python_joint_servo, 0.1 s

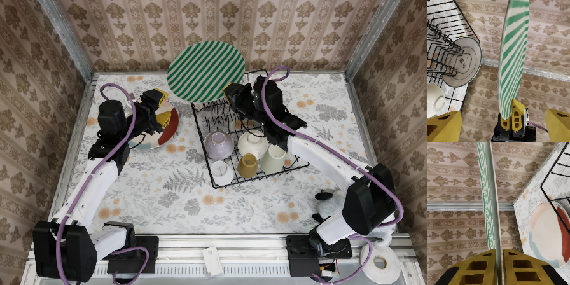R joints 34 87 70 2 -4 81, 400 -12 308, 75 60 -28, -14 -28 -95, 2. L joints -7 65 46 7 33 -92, 356 168 299, 74 -65 -19, 24 -1 97, 63. Camera -164 24 992, 49 0 -87, 0 -100 0
right.servo_j([0.601, 1.526, 1.214, 0.036, -0.075, 1.415])
right.gripper.move(0.002)
left.servo_j([-0.124, 1.133, 0.800, 0.117, 0.584, -1.597])
left.gripper.move(0.063)

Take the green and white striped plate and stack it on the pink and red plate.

right.servo_j([0.599, 1.516, 1.214, 0.030, -0.075, 1.412])
right.gripper.move(0.000)
left.gripper.move(0.064)
